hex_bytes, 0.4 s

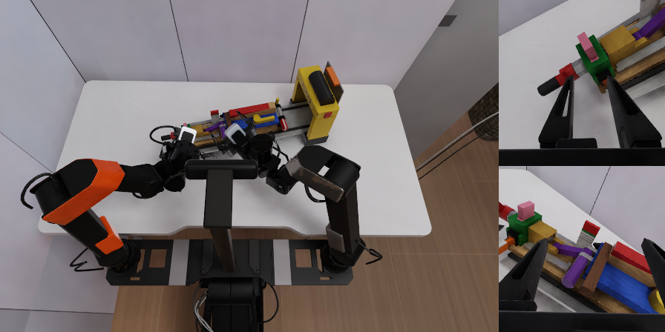R -54 744 521, -60 8 80, 75 -32 59, 97. L -186 781 485, -6 45 89, 92 36 -12, 33. Camera 896, 2 89 46, 100 -2 0

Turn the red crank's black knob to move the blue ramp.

8117E77FF8178037FA0017886E37F2678778B00A59
